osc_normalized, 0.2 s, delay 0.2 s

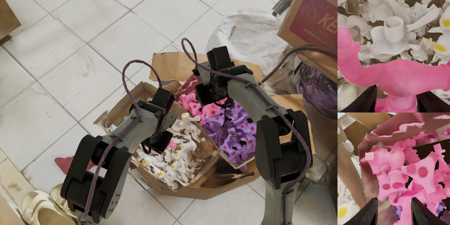R 468 -82 421, 26 25 -93, 38 -91 -14, 33. L 313 79 392, 2 -4 -100, -51 -86 2, 39. Camera 10 50 1299, 42 -2 -91, -2 -100 1

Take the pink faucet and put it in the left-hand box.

[0.001, 0.001, 0.003, 0.000, 0.000, 0.000, 0.25, -0.001, -0.001, 0.004, 0.000, 0.001, -0.007, 1.00]
